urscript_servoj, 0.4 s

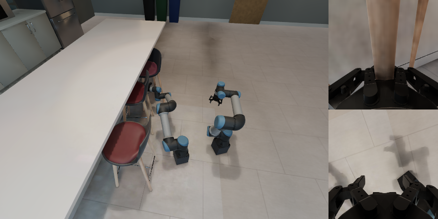R joints -204 -116 115 -89 -89 18, 332 -245 468, 0 2 -100, -67 -74 -2, 85. L joints -183 -23 44 -179 -40 -7, 959 527 378, 63 73 -25, 72 -68 -17, 15. Camera -834 661 1746, 68 -17 -71, -25 -97 0
servoj([-3.5544, -2.0326, 2.0148, -1.5483, -1.5518, 0.3228]) # right
rq_move(0) # right
servoj([-3.1927, -0.3930, 0.7617, -3.1191, -0.7015, -0.1294]) # left
rq_move(210) # left

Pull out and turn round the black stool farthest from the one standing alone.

servoj([-3.2195, -0.4238, 0.7972, -3.1101, -0.6458, -0.1632]) # left
